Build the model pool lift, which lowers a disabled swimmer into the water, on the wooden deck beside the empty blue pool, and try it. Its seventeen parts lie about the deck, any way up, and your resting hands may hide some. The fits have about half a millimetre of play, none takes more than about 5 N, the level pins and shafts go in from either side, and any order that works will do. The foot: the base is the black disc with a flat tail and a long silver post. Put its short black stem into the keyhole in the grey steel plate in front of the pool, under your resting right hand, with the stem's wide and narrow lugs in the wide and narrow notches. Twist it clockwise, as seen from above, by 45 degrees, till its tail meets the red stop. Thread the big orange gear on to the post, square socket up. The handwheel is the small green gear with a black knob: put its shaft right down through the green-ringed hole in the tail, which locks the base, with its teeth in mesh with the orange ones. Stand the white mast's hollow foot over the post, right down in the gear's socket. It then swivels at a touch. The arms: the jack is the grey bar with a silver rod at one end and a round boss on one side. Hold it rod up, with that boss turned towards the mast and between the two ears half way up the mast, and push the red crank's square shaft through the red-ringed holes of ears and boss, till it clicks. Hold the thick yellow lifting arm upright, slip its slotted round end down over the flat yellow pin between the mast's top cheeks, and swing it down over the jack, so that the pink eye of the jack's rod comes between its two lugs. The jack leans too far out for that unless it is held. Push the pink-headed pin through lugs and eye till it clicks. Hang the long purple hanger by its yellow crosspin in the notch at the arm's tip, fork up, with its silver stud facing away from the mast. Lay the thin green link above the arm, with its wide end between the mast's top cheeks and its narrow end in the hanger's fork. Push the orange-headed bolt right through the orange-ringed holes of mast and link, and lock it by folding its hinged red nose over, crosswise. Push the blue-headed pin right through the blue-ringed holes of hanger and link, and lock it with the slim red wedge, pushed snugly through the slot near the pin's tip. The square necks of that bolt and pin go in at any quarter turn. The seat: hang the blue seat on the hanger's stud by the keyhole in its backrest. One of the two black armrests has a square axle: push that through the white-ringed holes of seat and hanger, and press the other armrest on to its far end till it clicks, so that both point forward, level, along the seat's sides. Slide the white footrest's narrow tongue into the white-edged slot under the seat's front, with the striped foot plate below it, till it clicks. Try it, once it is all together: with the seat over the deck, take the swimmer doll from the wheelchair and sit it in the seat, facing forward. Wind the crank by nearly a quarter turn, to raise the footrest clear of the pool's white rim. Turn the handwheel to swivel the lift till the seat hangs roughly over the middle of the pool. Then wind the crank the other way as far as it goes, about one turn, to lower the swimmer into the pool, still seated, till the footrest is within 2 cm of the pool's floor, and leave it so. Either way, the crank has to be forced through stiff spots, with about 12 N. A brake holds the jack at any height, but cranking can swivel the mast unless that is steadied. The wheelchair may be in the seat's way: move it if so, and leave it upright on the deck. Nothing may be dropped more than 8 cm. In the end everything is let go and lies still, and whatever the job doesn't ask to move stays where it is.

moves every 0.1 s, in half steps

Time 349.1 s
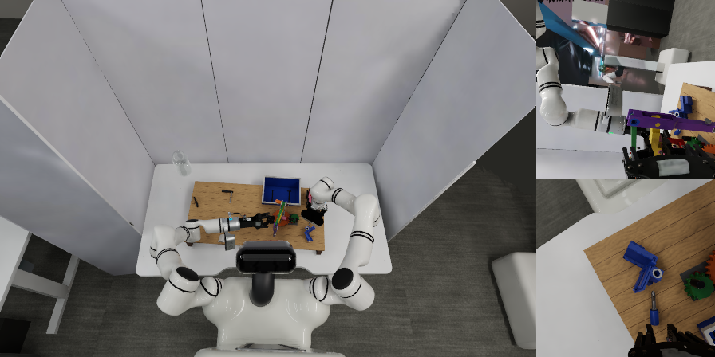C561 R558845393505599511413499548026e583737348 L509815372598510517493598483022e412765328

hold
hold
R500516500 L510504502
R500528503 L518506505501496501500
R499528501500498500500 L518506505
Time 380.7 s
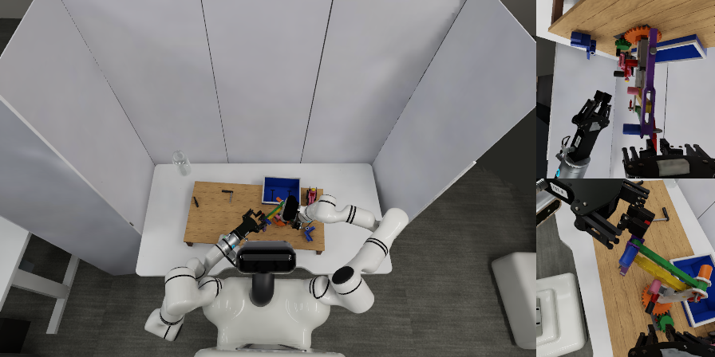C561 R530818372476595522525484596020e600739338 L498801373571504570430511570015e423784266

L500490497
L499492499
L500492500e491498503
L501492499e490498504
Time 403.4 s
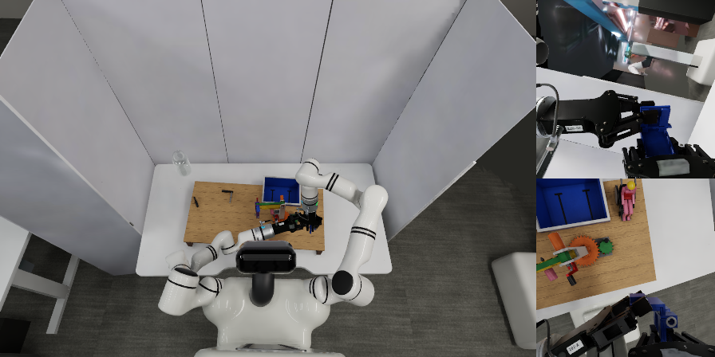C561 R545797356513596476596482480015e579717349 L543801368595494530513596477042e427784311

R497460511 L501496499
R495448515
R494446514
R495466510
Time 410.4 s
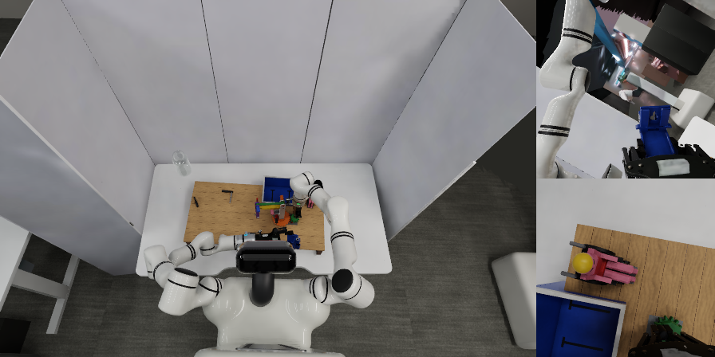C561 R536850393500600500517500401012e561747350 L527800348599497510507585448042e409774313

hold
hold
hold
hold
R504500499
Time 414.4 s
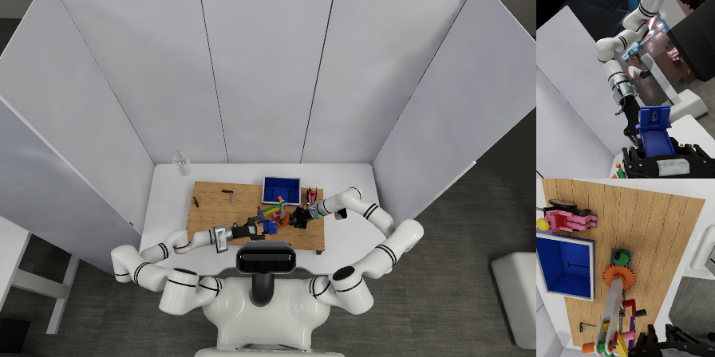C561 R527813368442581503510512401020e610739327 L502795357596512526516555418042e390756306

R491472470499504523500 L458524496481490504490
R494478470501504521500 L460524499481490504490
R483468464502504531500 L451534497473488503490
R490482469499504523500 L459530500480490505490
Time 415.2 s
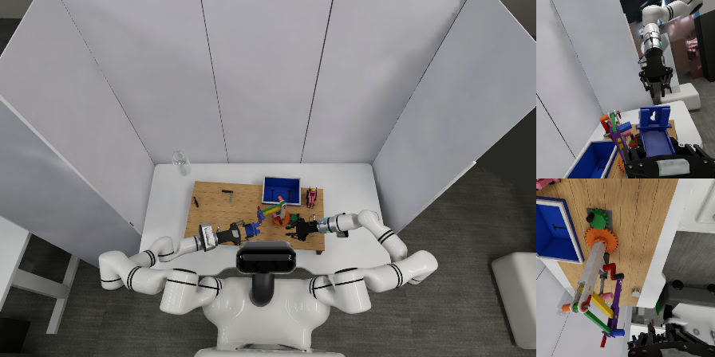C561 R522804355418557506503515401020e617749305 L485808357590527535527529408042e385749300

R481488465500502530500 L460548510480486508490
R486492467496504525500 L461546509481488506490
R487494471498506527500 L463544510481488506490
R484496465500504530500 L461550511479486506490
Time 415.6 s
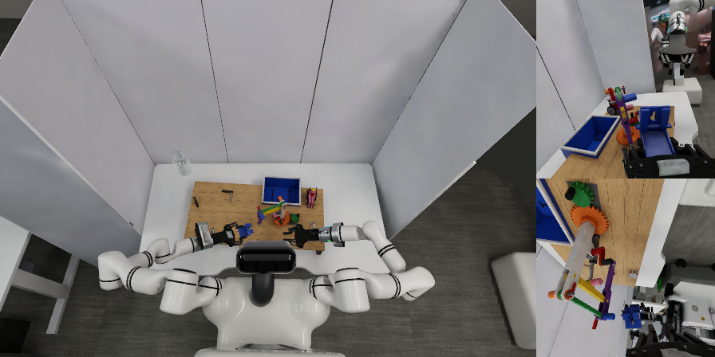C561 R519802348409540507499517401020e615758294 L477818359585536538535516408042e384748300

R487498468496504525500 L466544513481488506490
R485496473498504524500 L474548513481488506490
R484498468500504527500 L475558518480488508490
R486500470498504527500 L477556516481488506490
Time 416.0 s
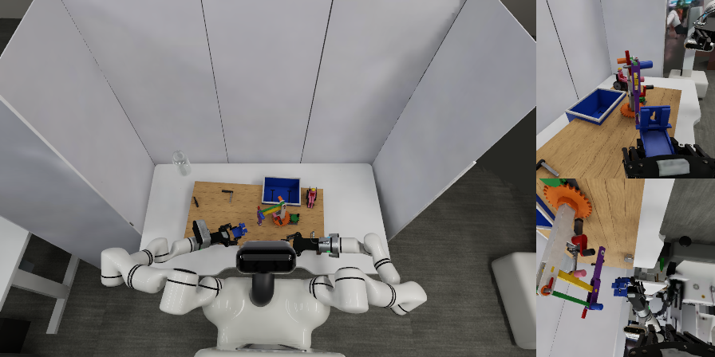C561 R516802341403524509495516401020e610766285 L471829362579546540543505410042e386749303

R484498468498504527500 L506548521490492504490
R484496468499504528500 L527550524493496504490
R486498470498502527500 L533542521493498501490
R491498487498502515500 L519522515e515526508
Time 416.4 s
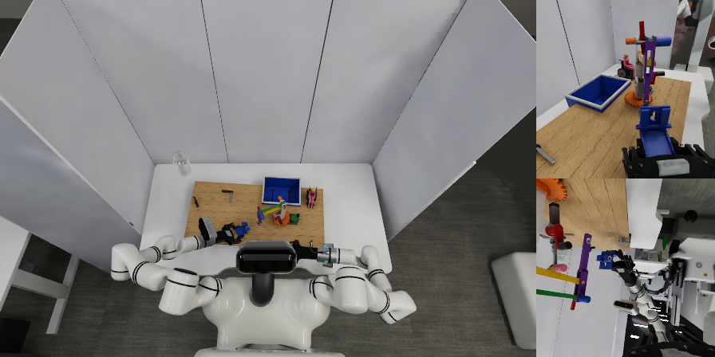C561 R513802335401507510491515402020e603773280 L474838366577550540546500411042e389755307

R491498487499502514500 L521516511e514526501
R491498481501502516500 L522518509
R491500478499502517500 L525516509
R492498486499502514500 L522510509
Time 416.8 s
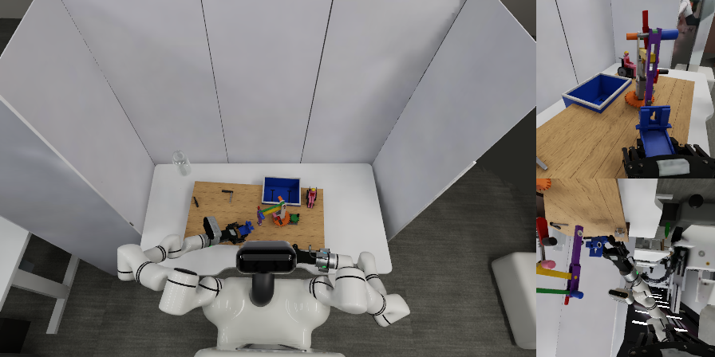C561 R512801331401497511489515402020e599776278 L478841369577550540546501411042e392759308

R495500491498502510500 L515506505
L513504505
L513502505
L514502506
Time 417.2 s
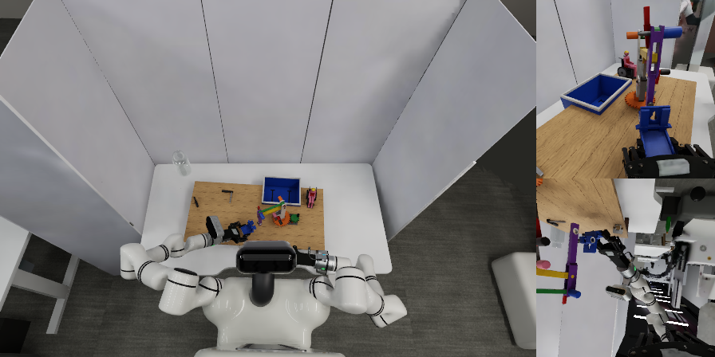C561 R511801331401494511488514402020e598777278 L480842370577550540546501411042e394760310

L514500506
L513500505
L513502505
L508500503
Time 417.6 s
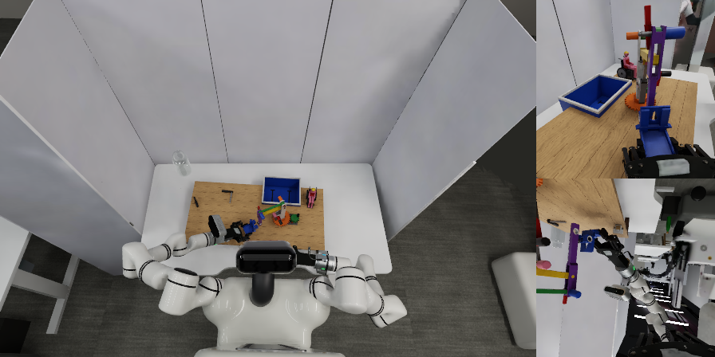C561 R511801331401494511488514402020e598777278 L482842371577550540546501411042e395761311

L504500502
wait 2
L503502500
L504504499501500499490
L508502500
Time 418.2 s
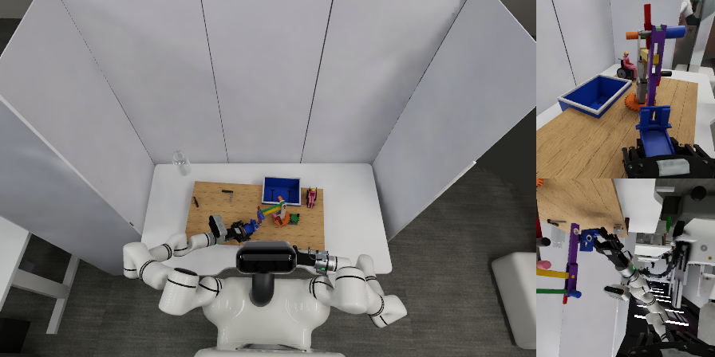C561 R511801331401494511488514402020e598777278 L483843371577550540546501411042e395762311

L511500503
L510500505
L507498504
L504500504
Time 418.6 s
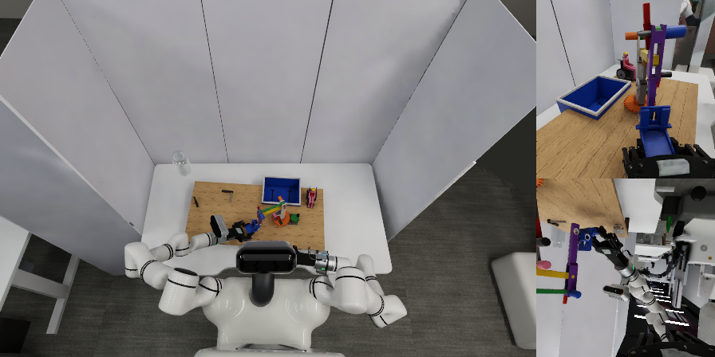C561 R511801331401494511488514402020e598777278 L484843371577550540546501411042e396762311

L507498504
L507498504
L510498505
L510498505
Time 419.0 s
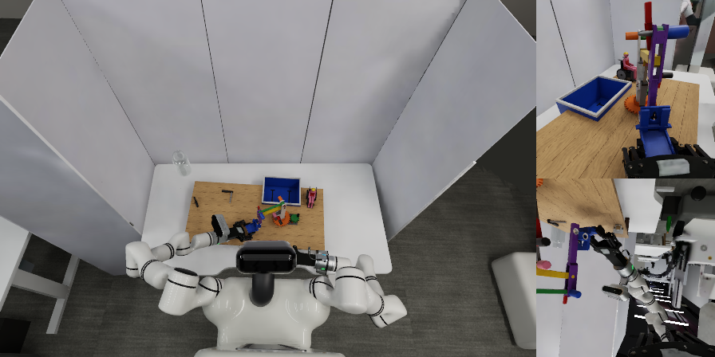C561 R511801331401494511488514402020e598777278 L485843372577550540546501411042e396763312

L510498505
L507498504
L507498504
L508498503
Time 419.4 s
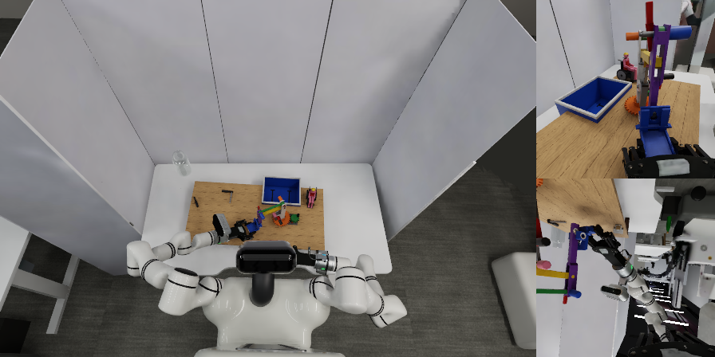C561 R511801331401494511488514402020e598777278 L486843372577550540546501411042e397763313

L508498503
L507498504
L507498504
L504500504
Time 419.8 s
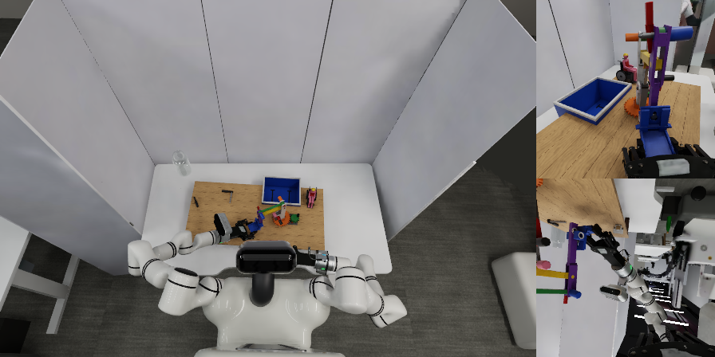C561 R511801331401494511488514402020e598777278 L487843373577550540546501411042e398763313

hold
hold
hold
hold
L506500503502498496490
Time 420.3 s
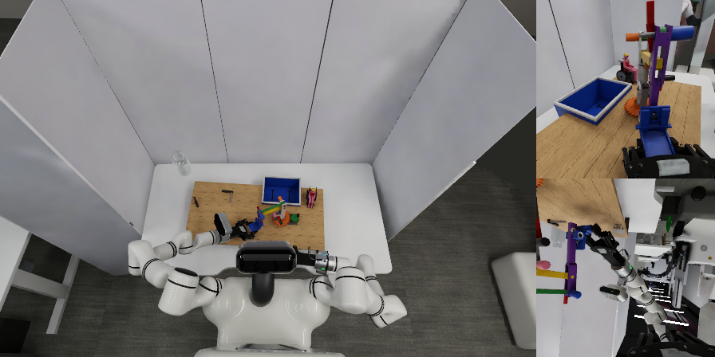C561 R511801331401494511488514402020e598777278 L488843373577549540546501411042e398764313

L508504503503498494490
L511506500502498493490
L510506499
L506508497
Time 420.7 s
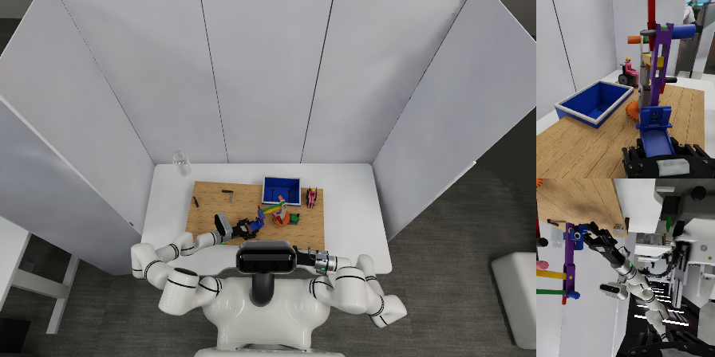C561 R511801331401494511488514402020e598777278 L489843374578546542547500412042e400767312

L500500500
L500500500
hold
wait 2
L506498500498502504490
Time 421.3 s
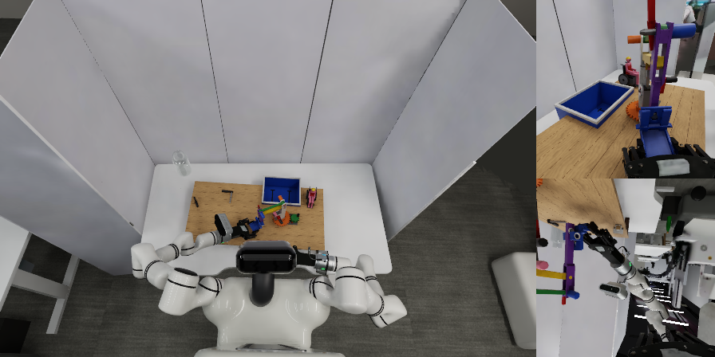C561 R511801331401494511488514402020e598777278 L489843374578547542547500412042e400766312

L508498503495506510490
L507496504497506508490
L500500500500500500490
L500500500500500500490
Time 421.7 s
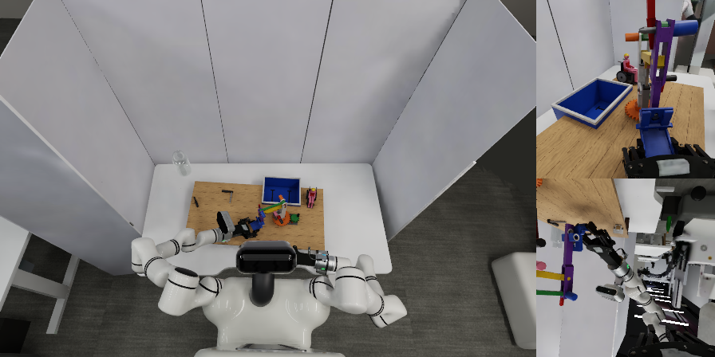C561 R511801331401494511488514402020e598777278 L490843375577550539545500411042e400764316

hold
L503496503
hold
hold
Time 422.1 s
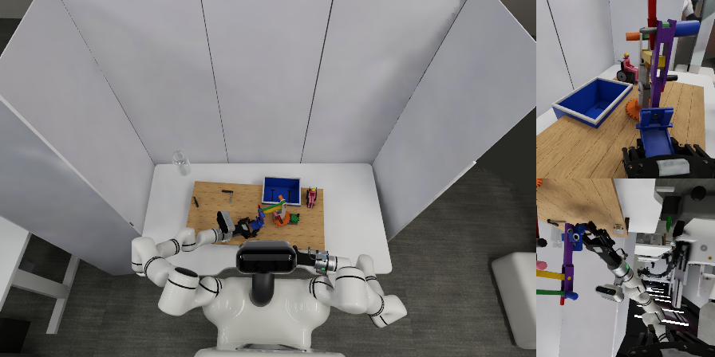C561 R511801331401494511488514402020e598777278 L490843375577551539545501411042e400763317

L506496500494502508490
L508494500489502518490
L507492504494502514490
L504496504
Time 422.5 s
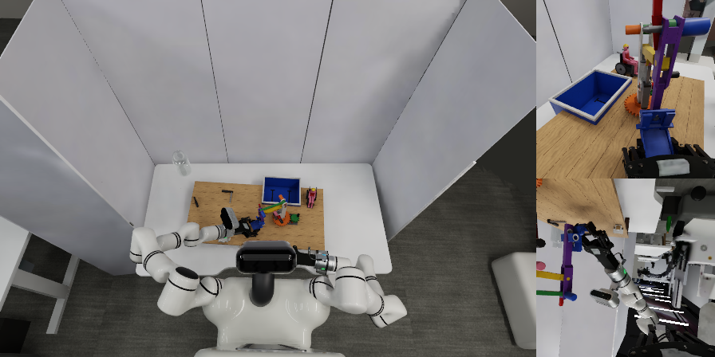C561 R511801331401494511488514402020e598777278 L490843375572559536545500411042e400757322

L506500500
L506500500
L507502499
L506504497
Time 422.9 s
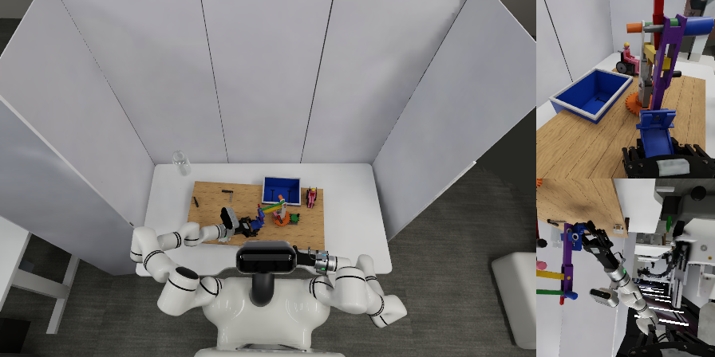C561 R511801331401494511488514402020e598777278 L490844376572559536545500411042e400758323

L507504496
L507504496
L507504496
L506502497
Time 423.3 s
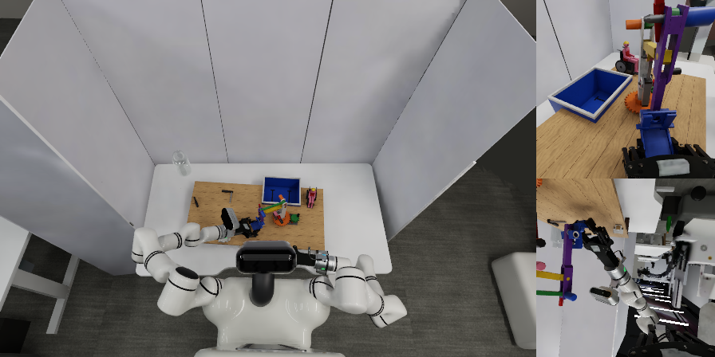C561 R511801331401494511488514402020e598777278 L490845376572559536545500411042e401759323

L504502499
L504500499
L506498497
L506498497
L504498499
L504498499
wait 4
L497496497498500504490
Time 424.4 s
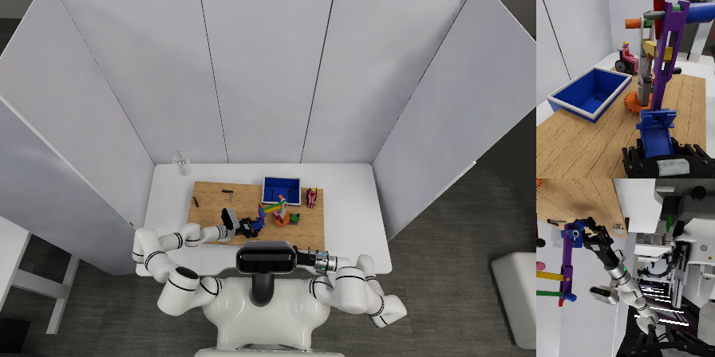C561 R511801331401494511488514402020e598777278 L491845375572559536545499410042e401758323

L495494494496500507490
L490496498496498507490
L489496502497498511490
L487494501494498514490
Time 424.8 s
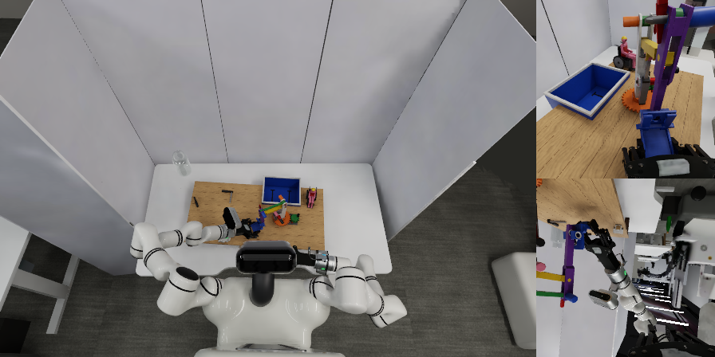C561 R511801331401494511488514402020e598777278 L491844374569564533545498411042e401753327

L487490504494500517490
L486492505494500517490
L488492505494500517490
L488492505495498515490
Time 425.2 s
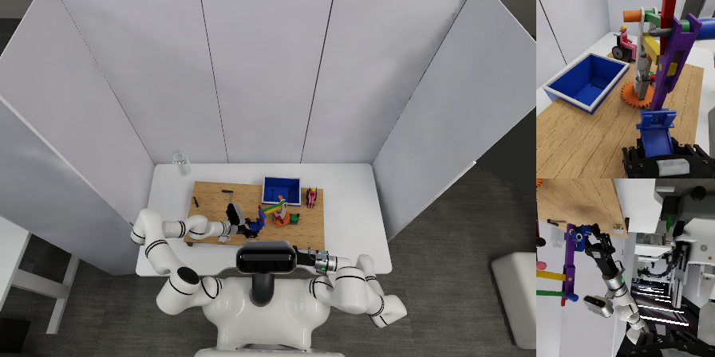C561 R511801331401494511488514402020e598777278 L489842373562573529545498411042e404744334

L491492508498500510490
L490498507
L490502507
L491502505
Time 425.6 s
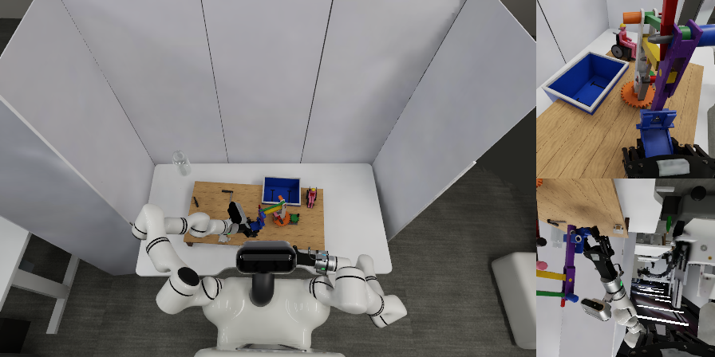C561 R511801331401494511488514402020e598777278 L489842373560575528544498410042e405741337

L491502505
L491502505
L494502503
L497502503
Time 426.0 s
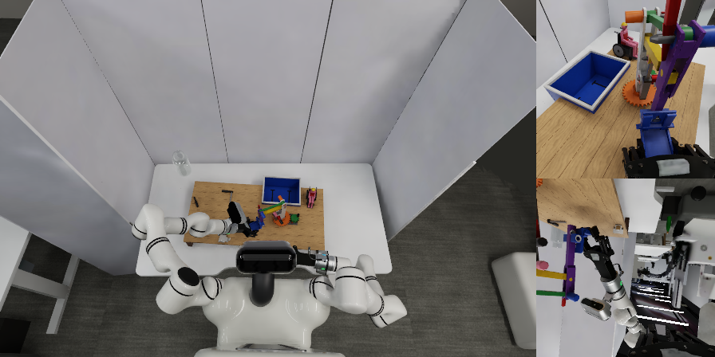C561 R511801331401494511488514402020e598777278 L489842373560575529545499411042e405741337

hold
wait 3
L501502499500496500490
L503502494
L506502489497494500490
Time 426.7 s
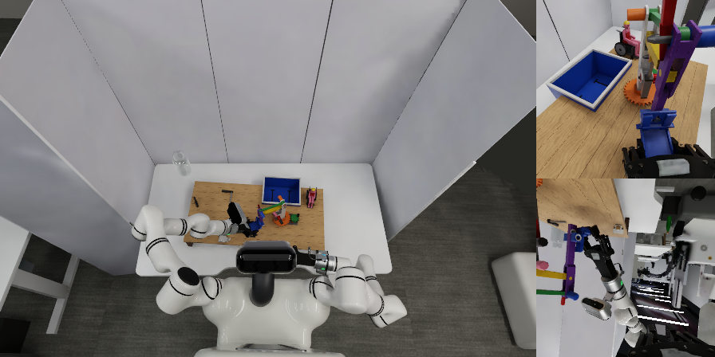C561 R511801331401494511488514402020e598777278 L489842373558575530547499412042e405742336

L504504496499492501490
L507502499
L506500500
L507498502
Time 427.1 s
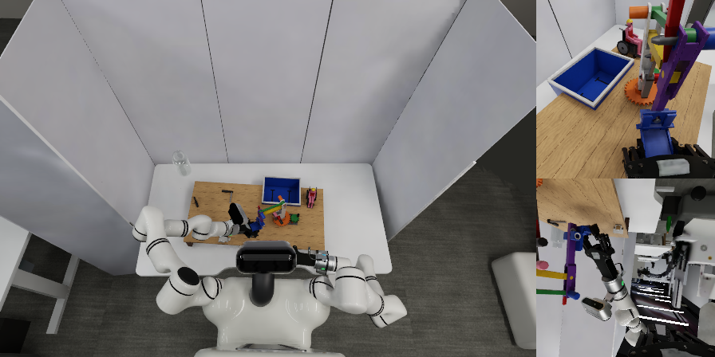C561 R511801331401494511488514402020e598777278 L489843373557576531549498413042e405743336

L508498503
L506500503
hold
hold
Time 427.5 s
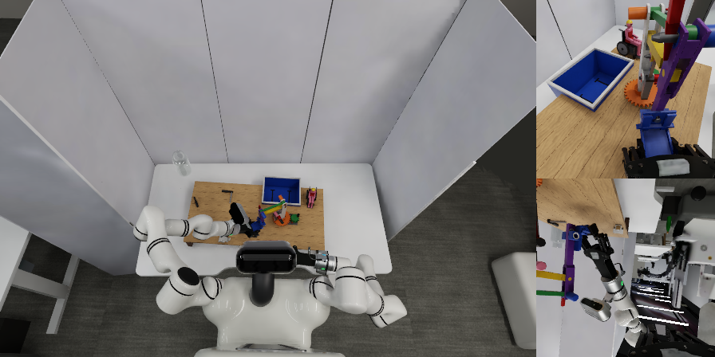C561 R511801331401494511488514402020e598777278 L490843373557576531549498413042e406743336

hold
hold
L503498500503500497490
L506498500504500496490
L503502497
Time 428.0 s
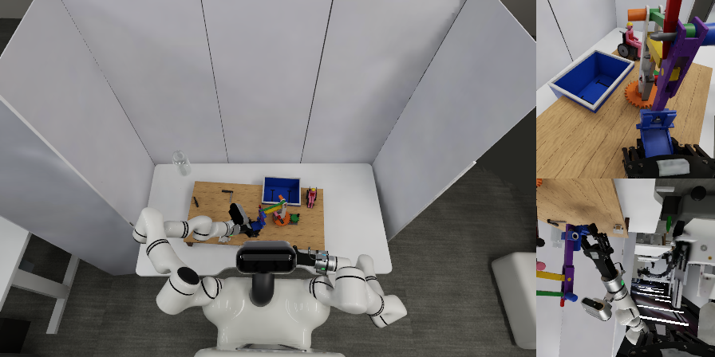C561 R511801331401494511488514402020e598777278 L490843374558575532550499413042e405745335

L503504497
L501504499
L501506501
L501506501
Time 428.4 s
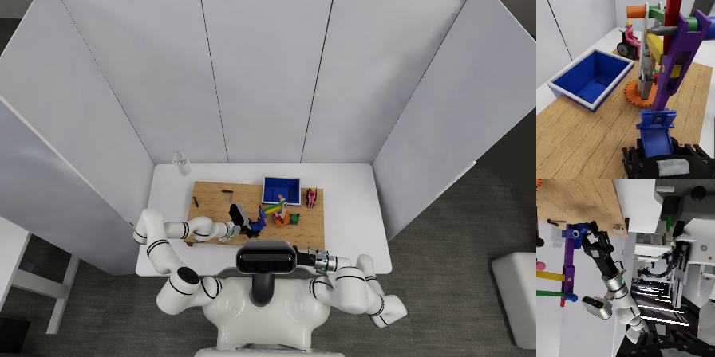C561 R511801331401494511488514402020e598777278 L491844373558575532550499413042e405746334

L501506501e496516490
L501506499e495516488
L501506499
hold
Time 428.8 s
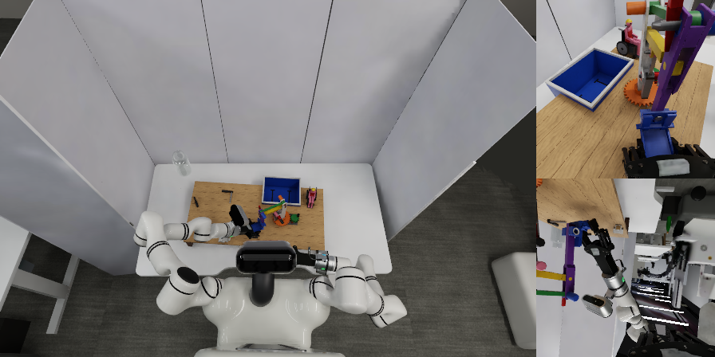C561 R511801331401494511488514402020e598777278 L491845373558575532549499413042e405748333

hold
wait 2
L500500500501500499514
L499500499501500499509
L499500499501500499507
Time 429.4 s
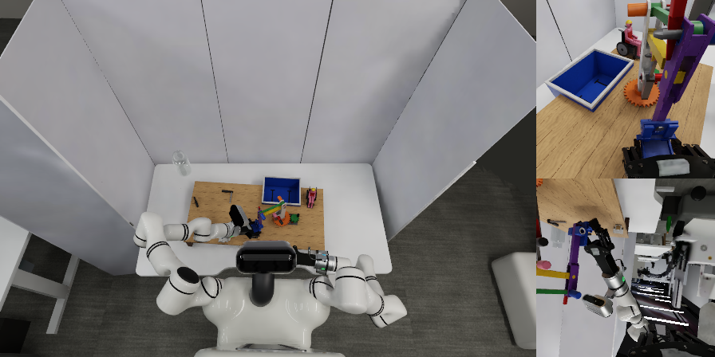C561 R511801331401494511488514402020e598777278 L491845373559574533549499413050e404749333

hold
hold
hold
hold
